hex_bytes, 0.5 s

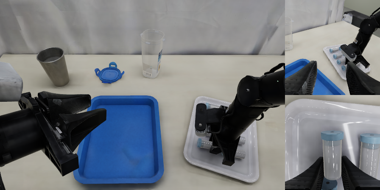R 200 484 264, -12 99 1, 22 2 97, 22. L -81 236 190, 73 27 62, 67 -14 -73, 40. Camera 506, 0 73 68, 100 -1 0

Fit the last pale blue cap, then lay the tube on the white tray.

7F98058048027FE81AA41800800800800800800977
